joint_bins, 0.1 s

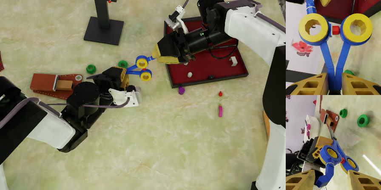R joints 13 123 96 -55 -63 -4, 387 -68 129, -14 88 -46, 28 -41 -87, 39. L joints -41 113 32 69 -7 63, 362 30 77, 82 -53 -22, -40 -25 -88, 16. Camera 2 3 707, 42 -4 -91, -2 -100 4

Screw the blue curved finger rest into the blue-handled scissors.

128 128 128 128 128 104 109 128 128 128 128 128 128 0
